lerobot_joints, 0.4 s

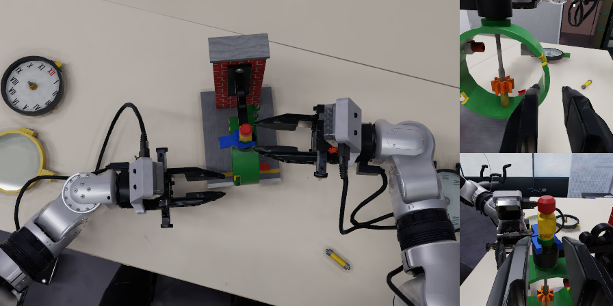R joints -62 -48 52 32 70 -10 80, 305 -42 185, -11 99 -2, 99 11 -3, 27. L joints -20 44 -35 -1 -41 -13 -44, 248 8 101, 23 -97 0, -97 -23 3, 18. Camera 142 -30 848, 20 4 -98, 18 -98 0
{"right_j1.pos": -62.3, "right_j2.pos": -47.8, "right_j3.pos": 52.0, "right_j4.pos": 31.8, "right_j5.pos": 70.4, "right_j6.pos": -9.6, "right_j7.pos": 79.6, "right_grip.pos": 33, "left_j1.pos": -20.5, "left_j2.pos": 44.0, "left_j3.pos": -34.7, "left_j4.pos": -1.2, "left_j5.pos": -41.4, "left_j6.pos": -12.9, "left_j7.pos": -43.5, "left_grip.pos": 22}

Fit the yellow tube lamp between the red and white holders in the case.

{"right_j1.pos": -50.2, "right_j2.pos": -80.4, "right_j3.pos": 55.4, "right_j4.pos": -1.8, "right_j5.pos": 65.1, "right_j6.pos": -1.3, "right_j7.pos": 59.7, "right_grip.pos": 32, "left_j1.pos": -20.2, "left_j2.pos": 43.6, "left_j3.pos": -35.0, "left_j4.pos": 0.4, "left_j5.pos": -40.6, "left_j6.pos": -15.5, "left_j7.pos": -44.0, "left_grip.pos": 22}
